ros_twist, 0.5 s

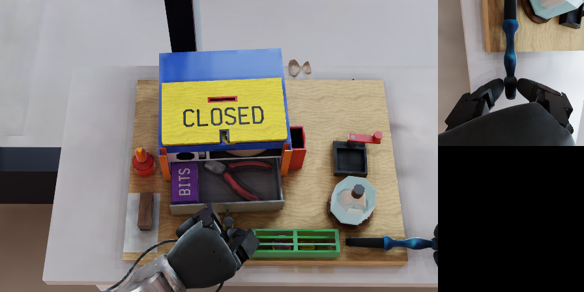R 272 -311 47, 47 19 -86, 87 2 49, 18, tips -11 64 126, -11 90 123, -47 34 57. L 278 11 49, 58 -30 -76, 5 -91 40, 0, tips 20 74 116, 24 80 120, 51 33 44. Camera 3 2 892, 45 3 -89, 4 -100 -1

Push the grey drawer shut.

right_twist: {linear: {x: 0.000, y: 0.000, z: 0.000}, angular: {x: 0.00, y: 0.00, z: 0.00}}
right_gripper: {position: 0.000}
right_thumb: {thumb_x: 0.000, thumb_y: 0.000, thumb_z: 0.000}
right_index: {index_x: 0.000, index_y: 0.000, index_z: 0.000}
right_middle: {middle_x: 0.000, middle_y: 0.000, middle_z: 0.000}
left_twist: {linear: {x: 0.079, y: 0.007, z: 0.001}, angular: {x: 0.00, y: 0.00, z: 0.00}}
left_gripper: {position: 0.000}
left_thumb: {thumb_x: 0.000, thumb_y: 0.000, thumb_z: 0.000}
left_index: {index_x: 0.000, index_y: 0.000, index_z: 0.000}
left_middle: {middle_x: 0.000, middle_y: 0.000, middle_z: 0.000}
